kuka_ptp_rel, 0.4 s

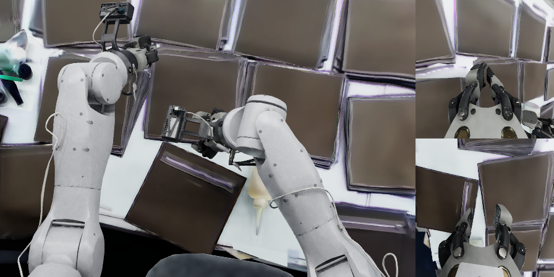R joints -43 -89 45 -66 -61 -48 67, 441 85 79, 3 50 -87, 100 -3 2, 48. L joints 53 -90 -98 -65 68 -3 -56, 613 223 85, 63 -27 -73, 6 -92 39, 0. Camera 190 16 1284, 20 4 -98, 19 -98 0

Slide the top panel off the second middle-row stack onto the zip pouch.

R: PTP_REL {A1 7.00, A2 -4.60, A3 -6.82, A4 14.37, A5 -1.80, A6 -4.77, A7 -8.72}
R: GRIP(47.8)
L: PTP_REL {A1 -4.82, A2 -0.87, A3 -0.21, A4 9.61, A5 -0.01, A6 0.53, A7 3.40}
